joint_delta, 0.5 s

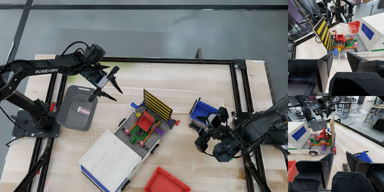R joints 39 66 34 -32 57 60, -18 -192 161, 53 69 -49, 79 -61 0, 34. L joints 41 85 46 -19 55 66, 89 126 160, -44 -75 -49, -78 59 -20, 35. Camera -309 -5 1013, 42 2 -91, 3 -100 -1

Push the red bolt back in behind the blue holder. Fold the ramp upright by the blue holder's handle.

done
